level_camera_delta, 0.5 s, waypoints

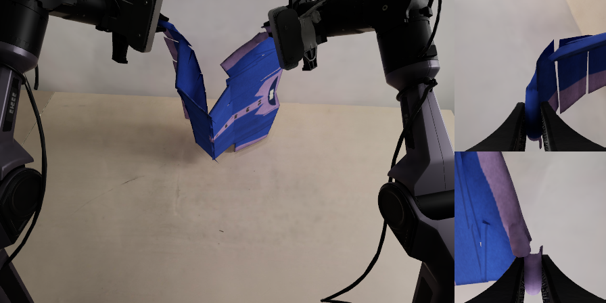R 87 300 504, -55 52 65, -31 -85 42, 11. L -128 291 507, 53 57 63, -34 82 -45, 12. Camera 708, 0 81 58, 100 0 0

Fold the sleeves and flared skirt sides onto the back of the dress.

R500499500500500500489 L500500500500500500488
